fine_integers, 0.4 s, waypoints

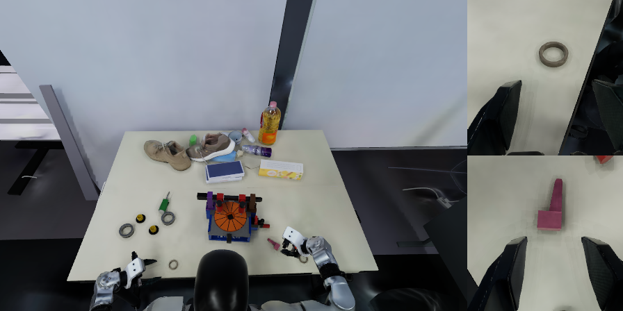R 281 -226 42, 25 53 -81, 90 -44 -2, 44. L 157 255 37, 45 -74 -49, -86 -51 -1, 59. Camera -84 -17 987, 66 2 -75, 7 -100 3
28088,-22633,4152,-22953,-14220,-7327,4366,15686,25497,3744,20506,-11709,12032,5852

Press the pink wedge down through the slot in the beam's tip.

28125,-22388,3442,-23530,-14134,-6887,4464,15714,25394,3752,20492,-11742,12040,5746
